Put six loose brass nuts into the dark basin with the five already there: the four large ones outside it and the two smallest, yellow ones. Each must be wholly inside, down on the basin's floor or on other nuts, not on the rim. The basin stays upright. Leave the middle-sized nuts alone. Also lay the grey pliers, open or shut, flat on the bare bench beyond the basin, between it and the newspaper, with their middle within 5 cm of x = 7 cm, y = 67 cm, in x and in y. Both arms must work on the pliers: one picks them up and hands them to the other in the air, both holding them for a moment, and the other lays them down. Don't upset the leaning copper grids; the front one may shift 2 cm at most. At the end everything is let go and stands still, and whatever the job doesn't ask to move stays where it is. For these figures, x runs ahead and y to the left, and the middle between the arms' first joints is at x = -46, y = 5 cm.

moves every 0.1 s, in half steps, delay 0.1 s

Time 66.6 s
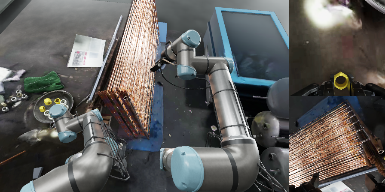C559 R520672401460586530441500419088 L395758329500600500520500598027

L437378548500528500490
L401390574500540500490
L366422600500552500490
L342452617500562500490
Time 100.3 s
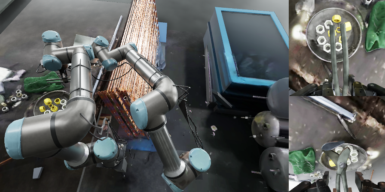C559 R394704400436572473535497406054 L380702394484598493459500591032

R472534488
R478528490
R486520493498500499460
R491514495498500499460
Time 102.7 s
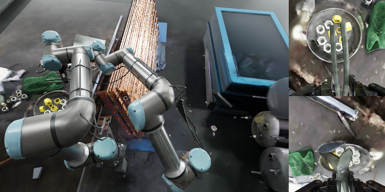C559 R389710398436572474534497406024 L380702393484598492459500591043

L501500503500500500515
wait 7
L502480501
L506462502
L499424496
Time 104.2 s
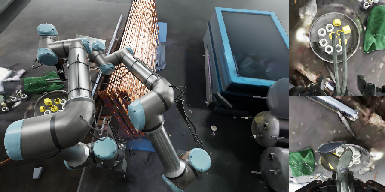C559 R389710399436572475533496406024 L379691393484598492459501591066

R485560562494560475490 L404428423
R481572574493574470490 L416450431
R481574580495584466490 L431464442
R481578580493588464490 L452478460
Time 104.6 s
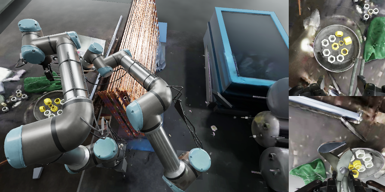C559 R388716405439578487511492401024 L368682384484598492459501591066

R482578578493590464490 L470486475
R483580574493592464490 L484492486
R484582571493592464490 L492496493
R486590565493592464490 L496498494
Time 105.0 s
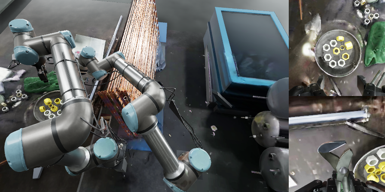C559 R385726415450587506473491404024 L364680381484598492459501591066

R488596559494592462490 L497498497
R491606552495586465490
R493614544496578467490
R497610533498558476490
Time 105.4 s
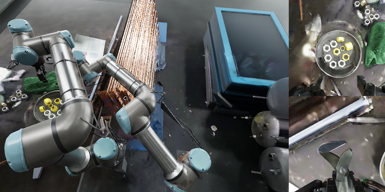C559 R384735422467593517442494419024 L363680380484598492459501591066

R499602523499538485490
R500586513499520491490
R500572506499510496490
R501558503
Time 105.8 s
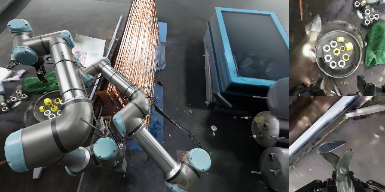C559 R383749426481595523424500435024 L363680380484598492459501591066

R499548502
R502540501
R502534501
R502524501500500500522
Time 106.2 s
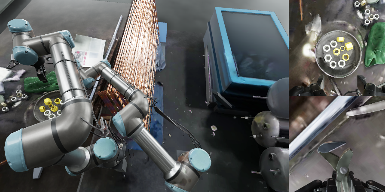C559 R383755426481596523424500436024 L363680380484598492459501591066

R502518501500500500522
R502512501500500500522
R502506501500500500522
R502504501498500499517
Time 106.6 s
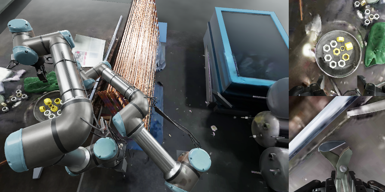C559 R383757426481596523424500436028 L363680380484598492459501591066

hold
hold
hold
hold
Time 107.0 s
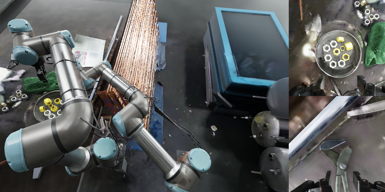C559 R383757426481596522424500436046 L363680380484598492459501591066

hold
hold
hold
hold
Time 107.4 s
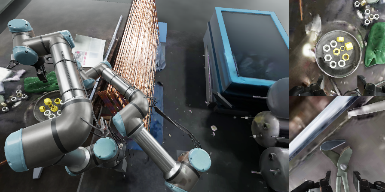C559 R383757426482596522424500436046 L363680380484598492459501591066

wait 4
R502478494
R508458490
R515418480
R520380471
R524366468
R526360467
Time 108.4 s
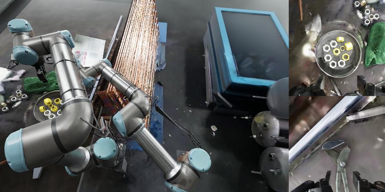C559 R385750424482596522424500436046 L363680380484598492459500591066

R523378470
R519398475
R515430482
R508454488
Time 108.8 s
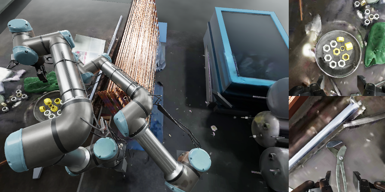C559 R387735421481596522424500436046 L363680380484598492459500591066

R504474493
R501484496
R501490498
R501492498
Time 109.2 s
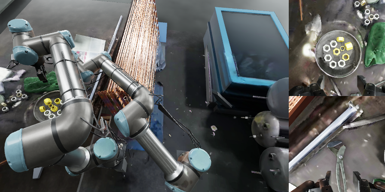C559 R388732420482596522424500436046 L363680380484598492459500591066

R501492498
R500494500
hold
hold
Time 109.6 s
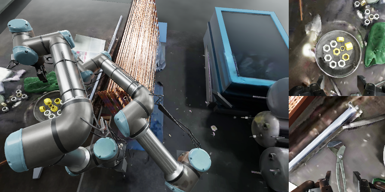C559 R388731420481596522424500436046 L363680380484598492459500591066

hold
hold
hold
hold
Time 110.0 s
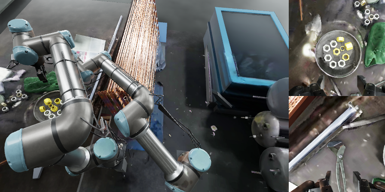C559 R388731420481596522424500436046 L363680380484598492459501591066

hold
hold
hold
hold
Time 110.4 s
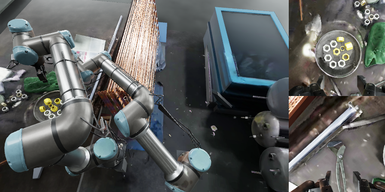C559 R388731420481596522424500436046 L363680380484598492459501591066

hold
hold
hold
hold
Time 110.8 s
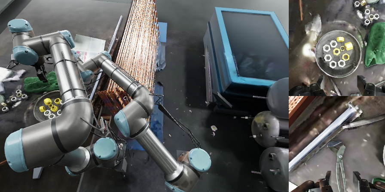C559 R388731420481596522424500436046 L363680380484598492459501591066

done
